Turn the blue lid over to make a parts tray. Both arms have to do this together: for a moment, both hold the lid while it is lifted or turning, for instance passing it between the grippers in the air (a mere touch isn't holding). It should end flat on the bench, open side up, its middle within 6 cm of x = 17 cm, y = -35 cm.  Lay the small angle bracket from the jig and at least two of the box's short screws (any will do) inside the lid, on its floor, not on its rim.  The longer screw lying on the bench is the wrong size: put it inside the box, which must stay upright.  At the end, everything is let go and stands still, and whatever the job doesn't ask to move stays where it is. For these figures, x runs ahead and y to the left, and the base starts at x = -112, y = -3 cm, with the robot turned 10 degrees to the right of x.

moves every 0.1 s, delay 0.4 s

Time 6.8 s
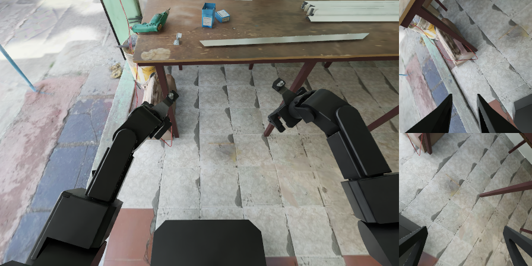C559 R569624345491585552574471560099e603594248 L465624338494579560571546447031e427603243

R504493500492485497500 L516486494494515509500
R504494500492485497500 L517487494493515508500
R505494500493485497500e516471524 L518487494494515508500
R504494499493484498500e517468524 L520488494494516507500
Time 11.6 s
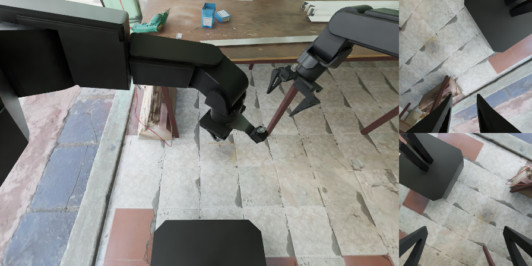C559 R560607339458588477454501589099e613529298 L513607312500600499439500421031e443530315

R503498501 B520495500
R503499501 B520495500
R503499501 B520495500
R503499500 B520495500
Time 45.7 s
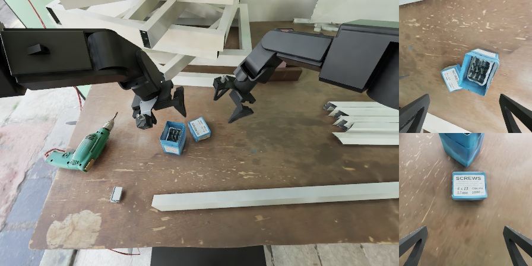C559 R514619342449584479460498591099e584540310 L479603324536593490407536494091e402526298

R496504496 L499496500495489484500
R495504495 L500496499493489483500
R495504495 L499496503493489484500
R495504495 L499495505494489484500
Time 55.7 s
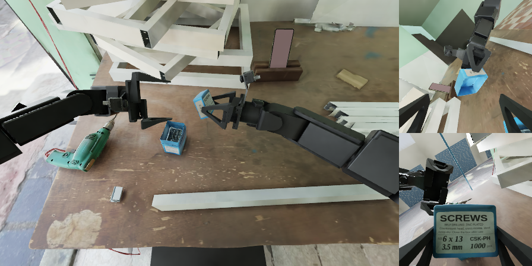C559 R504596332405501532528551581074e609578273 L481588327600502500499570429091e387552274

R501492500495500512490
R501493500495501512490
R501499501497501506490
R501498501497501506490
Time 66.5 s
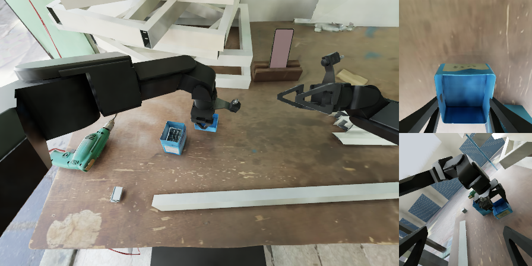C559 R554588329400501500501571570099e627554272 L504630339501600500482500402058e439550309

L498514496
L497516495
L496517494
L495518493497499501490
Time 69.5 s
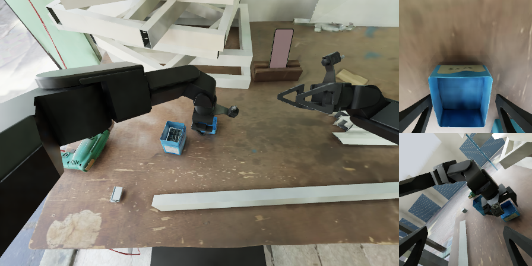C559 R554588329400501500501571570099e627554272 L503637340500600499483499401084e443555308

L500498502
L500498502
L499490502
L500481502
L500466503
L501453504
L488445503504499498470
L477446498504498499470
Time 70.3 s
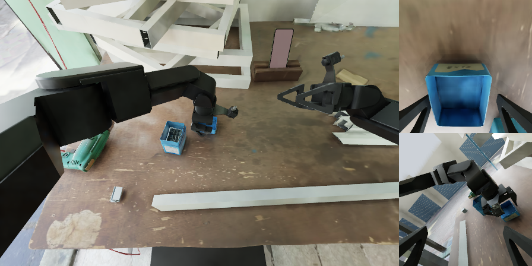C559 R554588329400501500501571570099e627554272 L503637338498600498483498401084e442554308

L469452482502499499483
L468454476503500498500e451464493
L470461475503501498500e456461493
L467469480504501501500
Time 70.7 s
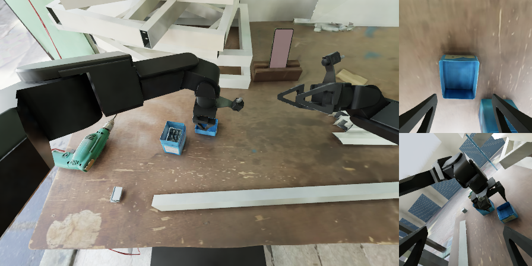C559 R555588329400501500501571570099e627554272 L501621335498600497485497401053e434548308

L474481477
L472490475e471478489
L470496474500499500500e472477488
L466496475
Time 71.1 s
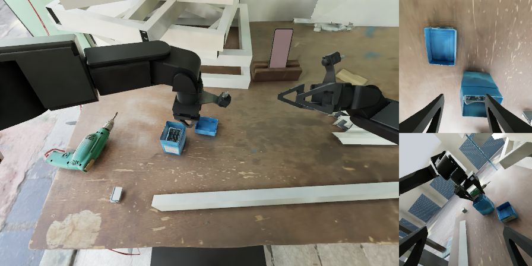C559 R555588329400501500501571570099e627554272 L490608326500600500487500401053e418539305

L470497477501499500500
L470502476
L470505473500498500500e473489481
L478505477e482489488
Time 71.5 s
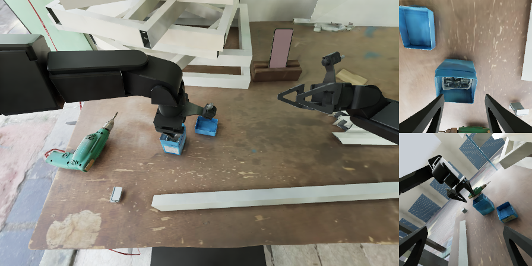C559 R555588329400501500501571570099e627554272 L481608316499600498488498401053e409535301

L477502479
L476500482
L469503475501497500500
L477503480
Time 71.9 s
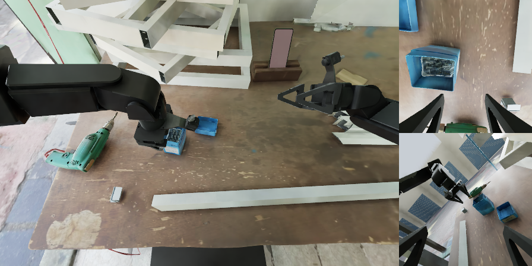C559 R554588329400501500501571570099e627554272 L471611307499600498490498401053e400533295

L480505476
L477505476
L468507469498497500500
L476504476498497500500
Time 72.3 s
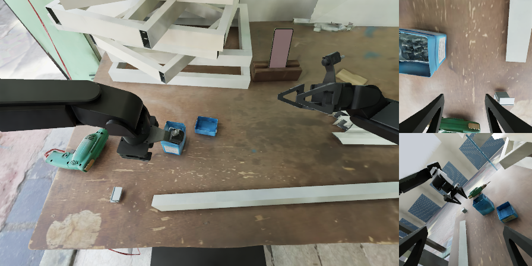C559 R554588329400501500501571570099e627554272 L463612301499600501491501400053e392532288

L479503479
L480503480
L476505475498497501500
L480504479
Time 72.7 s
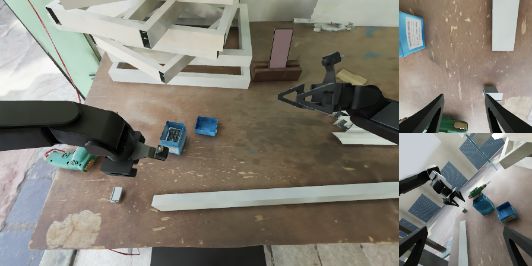C559 R554588329400501500501571570099e627554272 L453615291499600499493499400053e385532279

L486501485
L489503488
L490505491
L492505490
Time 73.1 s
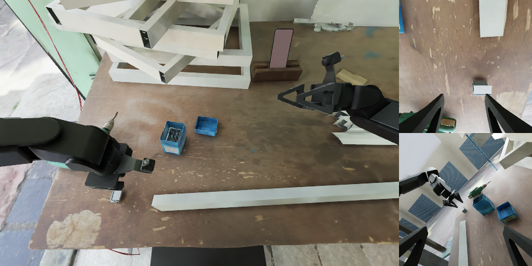C559 R555588329400501500501571570099e627554272 L447618285499600500493500400053e380532273

L491504493
L491504494
L490505494
L490504494
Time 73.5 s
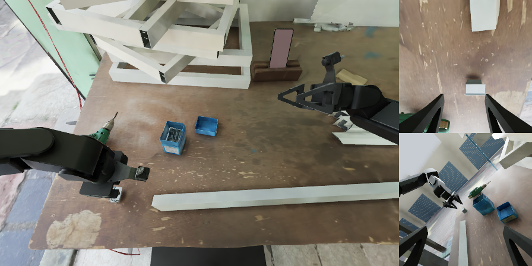C559 R555588329400501500501571570099e627554272 L445620283500600500493500400053e379532271

L491503495
L492501498
L493500499
L493500500
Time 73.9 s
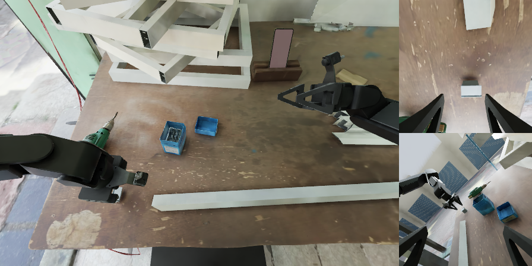C559 R555588329400501500501571570099e627554272 L444622280501600500492500400053e378533269

L493499499
L493499499
L493499499
L493499499
L493499499
L495500499
L498500500
hold
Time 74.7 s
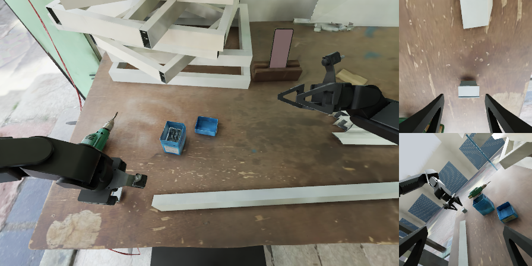C559 R555588329400501500501571570099e627554272 L443622280500600500492500400053e378533269

hold
L499507498500498500500
L499515496
L498519495
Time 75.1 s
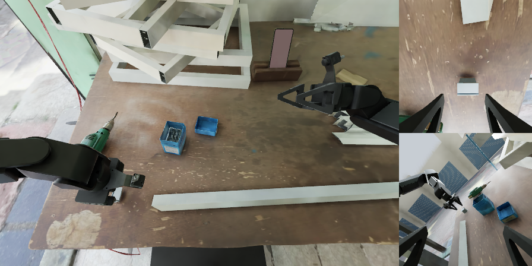C559 R555588329400501500501571570099e627554272 L442622279500600500493500400053e378533268

L500517497
L501514501
L505514501
L507509502
L506504501
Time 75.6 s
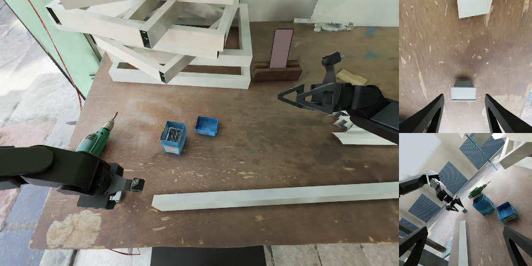C559 R555588329400501500501571570099e627554272 L440628278499600500496500400053e378535268

L506501501500501499472
L506501501500501499472
L505501501500501499484
L505500500500501499493
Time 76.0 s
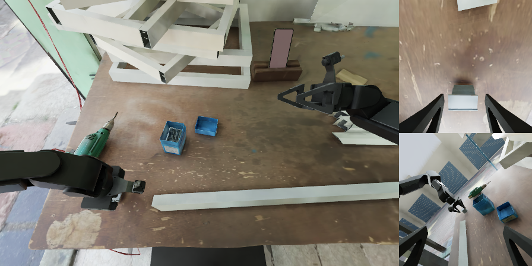C559 R555588329400501500501571570099e627554272 L440632278499600499496499400053e379537268

L505500501500501499493
L505500500500501499493
L505500501
L505500500
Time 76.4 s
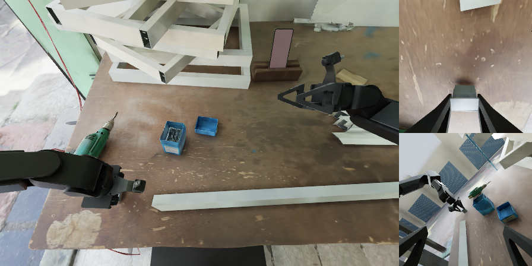C559 R555588329400501500501571570099e627554272 L440632278499600500497500400033e379537269

L505500500
L505500500
L506495500
L506488500
L506483502
L508479501
L510473500
L500500500500500500490 B500500500
L500500500500500500490
L499501502
L501502502
L500501502500499500516
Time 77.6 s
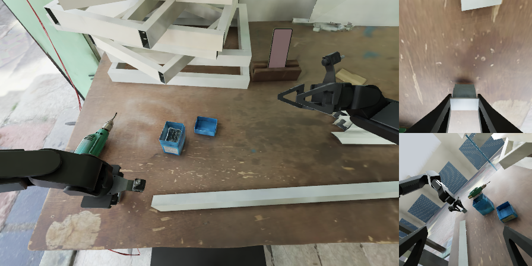C559 R554588329400501500501571570099e627554272 L440631278498600499498499400033e379537268

L499501502500499501516
L499501501500500501512
hold
hold
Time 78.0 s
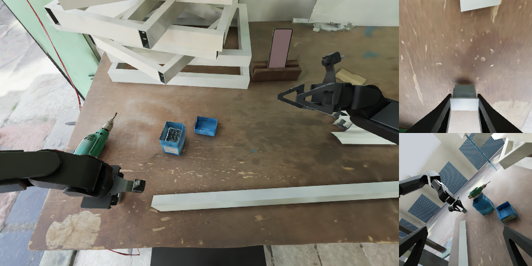C559 R555588329400501500501571570099e627554272 L440631278498600499498499400034e378537268

hold
hold
hold
hold
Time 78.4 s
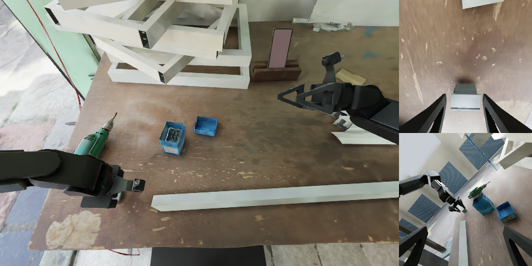C559 R555588329400501500501571570099e627554272 L439632278498600499498499400047e379537268

L504501501500501499500
L507502501501502497500
L508502501501502497500
L505501500
L504500501
L502500501
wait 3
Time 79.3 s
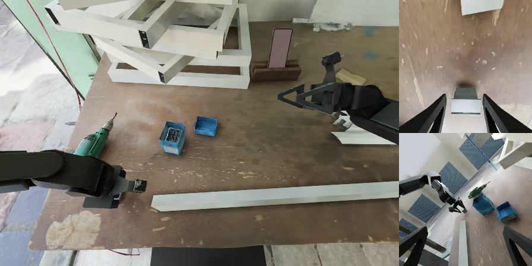C559 R555588329400501500501571570099e627554272 L441632278499600500497500400047e379537269

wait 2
L503499500
L505498498500501500500
L505498498
L504498498
L502498499
L501498499
L502498499
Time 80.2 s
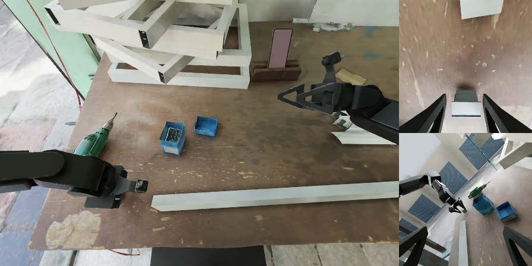C559 R555588329400501500501571570099e627554272 L442633278500600500496500400047e379538269

L502498499
L502498499
L502498499
L502498499
L502498499
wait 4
L500500500500500500478
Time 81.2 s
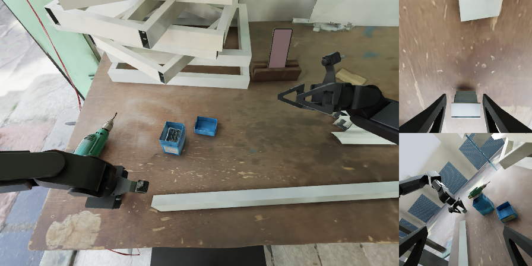C559 R555588329400501500501571570099e627554272 L442632278500600500496500400047e380538270

L500500501500500500478
L500500500500500500489
L499500501500500500494
L500500501500500500494
L499500501500500500494
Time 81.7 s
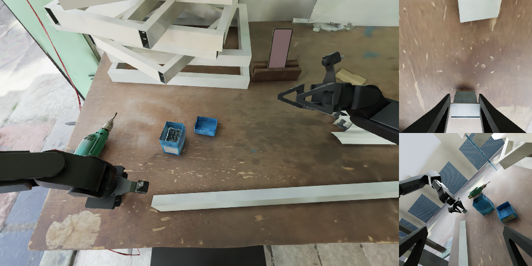C559 R555588329400501500501571570099e627554272 L442632278500600500496500400032e380538270

L500500501500500500504
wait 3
L500494501
L501489501
L501484502
L501482503
L501486506
L501490505
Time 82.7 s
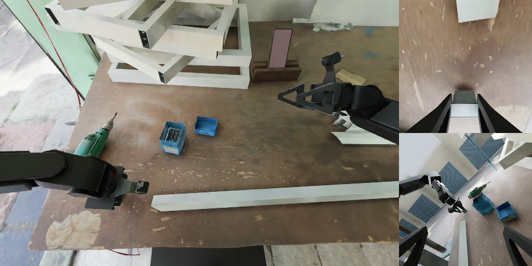C559 R555588329400501500501571570099e627554272 L442632277499600499496499400032e380538270

L497494504
L496495505
L495495505
L495495505
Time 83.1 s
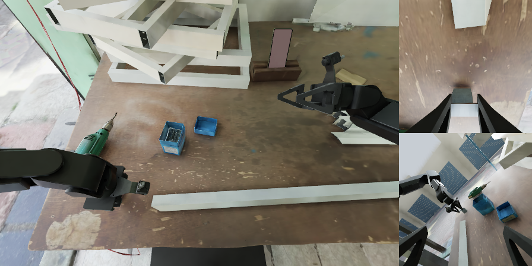C559 R555588329400501500501571570099e627554272 L444629276500600498494498400032e379537270

L495495505
L495496505
L495496505
L496496504
L496497504
L496497504
L496497504
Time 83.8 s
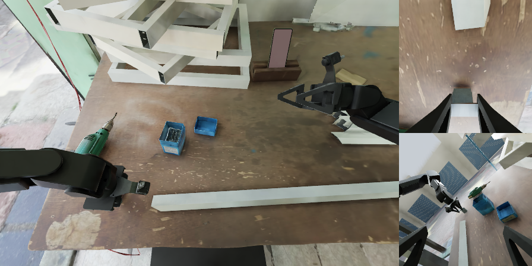C559 R555588329400501500501571570099e627554272 L444628277500600498494498400032e379537270

L496497504501499501490
L496497504501499501504
L497497503
L497498502
L497498502
L497498502
L497498502
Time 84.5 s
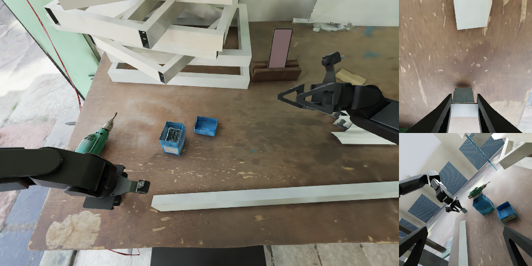C559 R555588329400501500501571570099e627554272 L444628277500600499495499400032e379536270

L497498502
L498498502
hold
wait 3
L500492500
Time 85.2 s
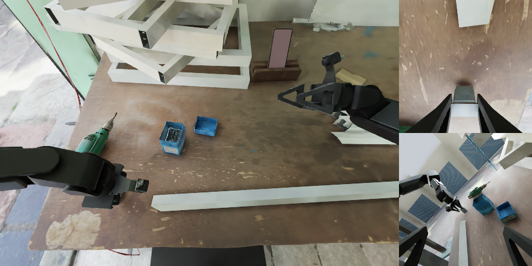C559 R555588329400501500501571570099e627554272 L443628278500600499495499400032e379536269

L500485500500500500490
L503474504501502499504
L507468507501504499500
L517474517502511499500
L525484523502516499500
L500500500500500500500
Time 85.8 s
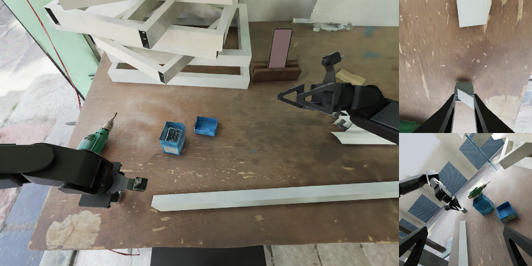C559 R555588329400501500501571570099e627554272 L443622277500600498495498400022e378533269

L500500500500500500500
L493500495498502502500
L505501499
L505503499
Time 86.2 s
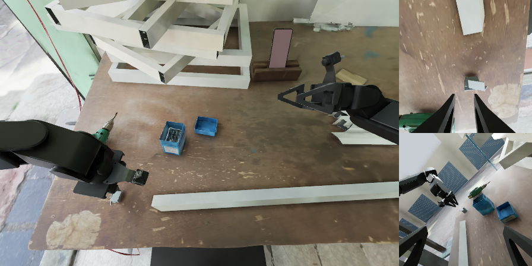C559 R555588329400501500501571570099e627554272 L448614282501600499483499401024e379529271

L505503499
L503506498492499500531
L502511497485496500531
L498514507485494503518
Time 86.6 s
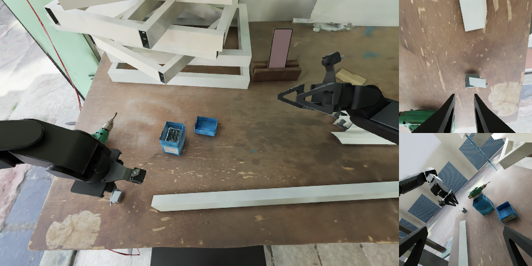C559 R555588329400501500501571570099e627554272 L445614282499600499484499401024e378529270

L496515506484494504500
L496516506485495504500
L496516505484494505500
L496515505484494506500
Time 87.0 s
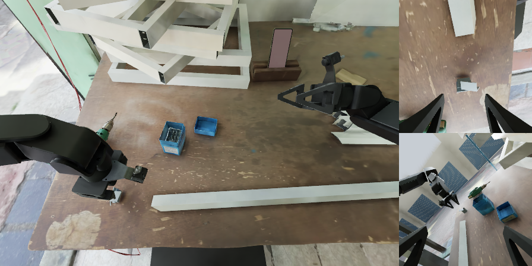C559 R555588329400501500501571570099e627554272 L446615279501598480490481402055e380529273

L496515505485495506500
L497517503491497504500
L497518501498499503500
L498517494
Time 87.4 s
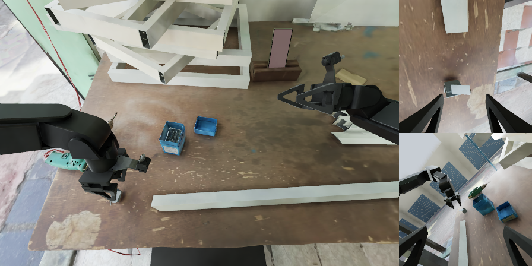C559 R555588329400501500501571570099e627554272 L445619278501591459498459409055e384531278

L501516490
L501515489497501501500
L501514490497502501500
L502514492
